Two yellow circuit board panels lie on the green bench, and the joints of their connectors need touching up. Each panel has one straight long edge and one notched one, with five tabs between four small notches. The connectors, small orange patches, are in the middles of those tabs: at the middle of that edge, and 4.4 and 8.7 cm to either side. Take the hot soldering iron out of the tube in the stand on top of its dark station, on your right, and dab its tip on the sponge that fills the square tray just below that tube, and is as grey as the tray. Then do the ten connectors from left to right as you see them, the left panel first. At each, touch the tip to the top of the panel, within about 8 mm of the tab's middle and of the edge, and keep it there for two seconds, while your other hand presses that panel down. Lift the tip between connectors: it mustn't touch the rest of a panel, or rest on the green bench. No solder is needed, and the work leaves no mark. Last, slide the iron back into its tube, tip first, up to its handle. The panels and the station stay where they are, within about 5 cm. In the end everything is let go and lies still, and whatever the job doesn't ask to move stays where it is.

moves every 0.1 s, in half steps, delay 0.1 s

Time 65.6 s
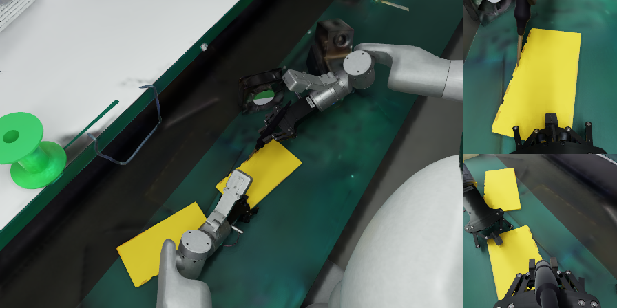C560 R518689371421550465460499591020e641632361 L509714341542559569585501447000e488650221

R504510499 L500506497
R504510499 L500506497
R504510499 L500506497
R506496500 L500506497
R506482500 L500506497
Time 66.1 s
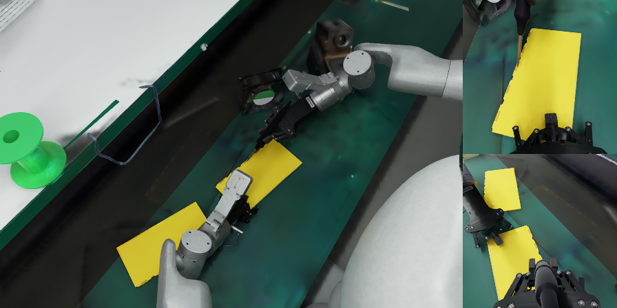C560 R519689371421550465460499592020e641632361 L509714341542559569585501447000e488650221

R518480516 L500506497
R529486528 L500506497
R526496525 L500506497
R522506521 L500506497
R519510518 L500506497
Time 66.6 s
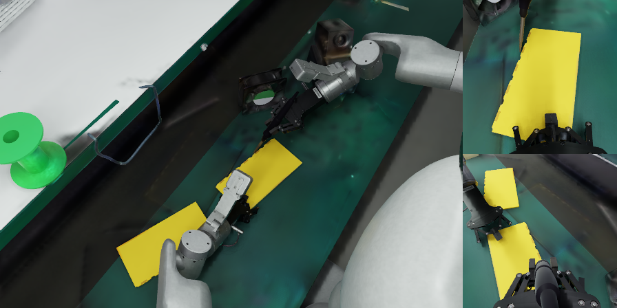C560 R522686375421550466460500592020e643629362 L509714341542559569585501447000e488650221

R519510518 L500506497
R512504510 L500506497
R505508506 L500506497
R504512502 L500506497
R504514502 L500506497
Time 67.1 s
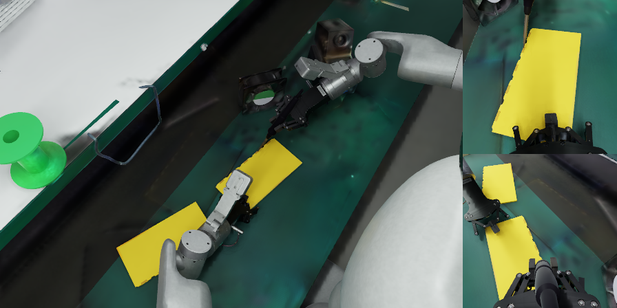C560 R526687378421551466460500592020e644628362 L509714341542559569585501447000e488650221

R504512502 L500506497
R506512503 L500506497
R506514503 L500506497
R504512502 L500506497
R504512502 L500506497
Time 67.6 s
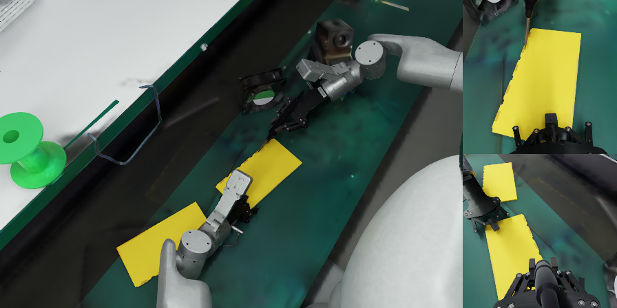C560 R526689378421550465459499591020e644629361 L509714341542559569585501447000e488650221

R504512502 L500506497
R504512502 L500506497
R504512502 L500506497
R504512502 L500506497
R504510502 L500506497
R506510500 L500506497
R506512500 L500506497
R504512502 L500506497
R504510502 L500506497
R506512500 L500506497
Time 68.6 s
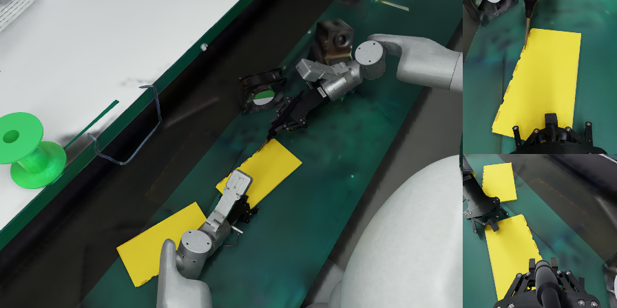C560 R526689378421550465459499591020e643629361 L509714341542559569585501447000e488650221

R506512500 L500506497
R506510500 L500506497
R506510500 L500506497
R504512502 L500506497
R504512502 L500506497
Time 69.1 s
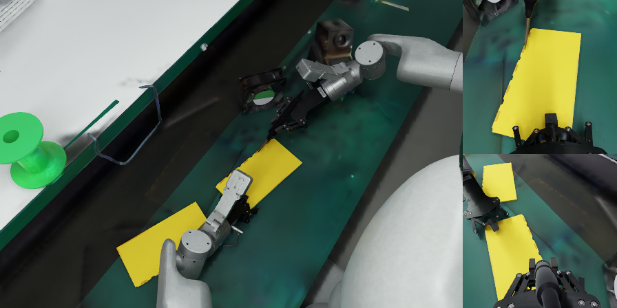C560 R526689378421550465459499591020e643629361 L509714341542559569585501447000e488650221

R506512500 L500506497
R506512500 L500506497
R506510500 L500506497
R506512500 L500506497
R506512500 L500506497
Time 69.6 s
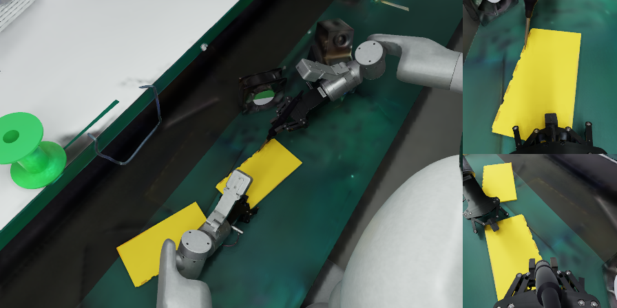C560 R526689378421550465459499591020e643629361 L509714341542559569585501447000e488650221

R506512500 L500506497
R506512500 L500506497
R506510500 L500506497
R506510500 L500506497
R506496503 L500506497
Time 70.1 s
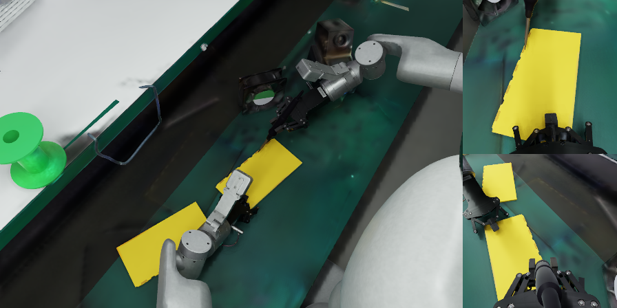C560 R526689378420550465459499591020e644629361 L509714341542559569585501447000e488650221

R506482503 L500506497
R518480516 L500506497
R527486527 L500506497
R526496525 L500506497
R520504522 L500506497
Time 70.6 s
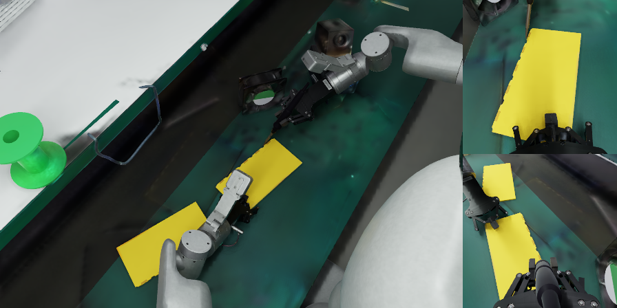C560 R530686382421550465460500592020e645626361 L509714341542559569585501447000e488650221

R518508519 L500506497
R516508518 L500506497
R509502513 L500506497
R504506507 L500506497
R503510503 L500506497
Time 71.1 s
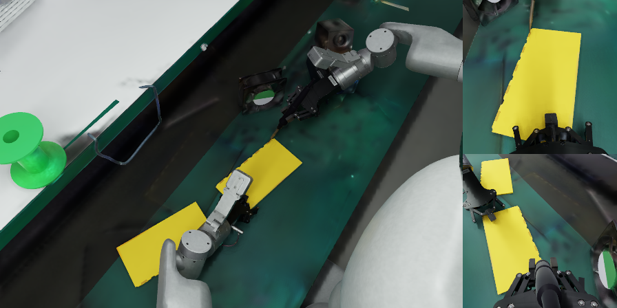C560 R533687385421551465460500592020e645626362 L509714341542559569585501447000e488650221

R504512502 L500506497
R504512502 L500506497
R506512503 L500506497
R504512502 L500506497
R503510503 L500506497
